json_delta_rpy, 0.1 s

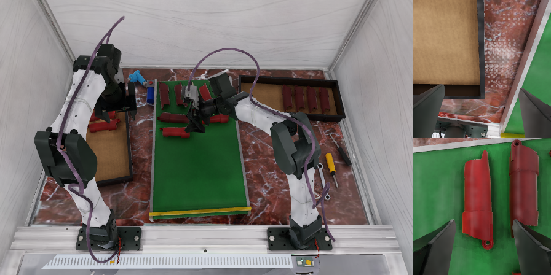R 387 61 105, 3 87 -49, 100 -4 -1, 59. L 354 279 183, 23 3 -97, 16 -99 0, 74. Camera -182 6 952, 51 -1 -86, 0 -100 1

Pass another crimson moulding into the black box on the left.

{"right": {"rotation": {"roll": -0.2, "pitch": -0.2, "yaw": 0.1}, "grip": 0.67}}
